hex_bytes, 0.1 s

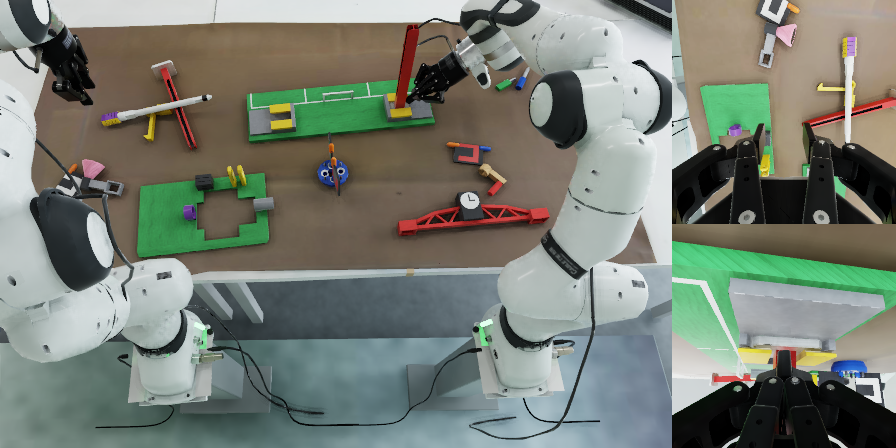R 195 1041 854, -74 65 -19, 27 2 -96, 0. L -513 771 654, 0 100 0, -9 0 100, 40. Camera 1089, -1 91 42, 100 1 0

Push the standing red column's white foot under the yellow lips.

8D27E873082783E7E5FEE80080080080080080089E
